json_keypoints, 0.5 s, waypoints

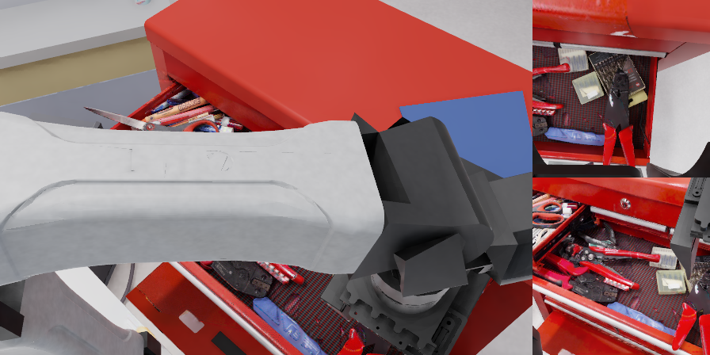R 198 -168 138, 32 1 -95, 8 -100 2, 58. Camera 9 -192 605, 44 39 -81, 66 -75 0
{"arm": {"points": [159.4, -169.3, 251.7, 195.3, -129.5, 137.5, 201.4, -206.7, 138.8]}}

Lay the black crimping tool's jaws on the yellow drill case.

{"arm": {"points": [155.6, -169.3, 249.8, 188.3, -125.9, 135.8, 195.9, -204.6, 135.4]}}
